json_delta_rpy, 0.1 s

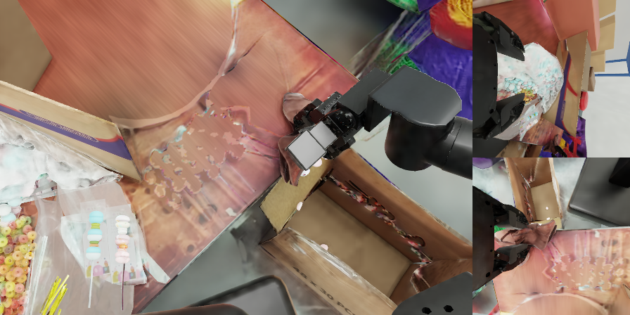R 355 -367 61, 13 3 -99, 92 37 13, 36. L 273 439 269, 75 -33 -58, -40 -92 0, 82. Camera 147 -47 863, 26 -19 -95, -35 -93 9

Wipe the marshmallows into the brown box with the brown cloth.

{"right": {"position": {"x": 0.5, "y": 1.3, "z": 0.0}, "rotation": {"roll": 0.0, "pitch": -0.1, "yaw": 0.1}, "grip": 0.40}}
